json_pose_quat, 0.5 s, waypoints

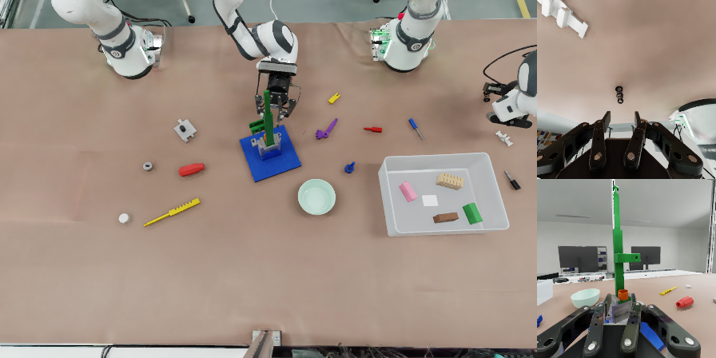R 340 22 118, 98 -17 1, -17 -98 0, 40. L 200 789 87, -68 14 -72, -20 -98 0, 49. Camera 871 50 1022, -35 -4 -94, 0 100 -4
{"right": {"position": [0.340, 0.022, 0.118], "rotation": [0.062, 0.699, -0.062, 0.710], "gripper": 0.040}, "left": {"position": [0.200, 0.789, 0.087], "rotation": [0.039, -0.922, 0.095, 0.374], "gripper": 0.049}}

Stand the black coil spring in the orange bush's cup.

{"right": {"rotation": [0.063, 0.699, -0.061, 0.709]}, "left": {"position": [0.204, 0.799, 0.082], "rotation": [0.045, -0.918, 0.107, 0.379]}}
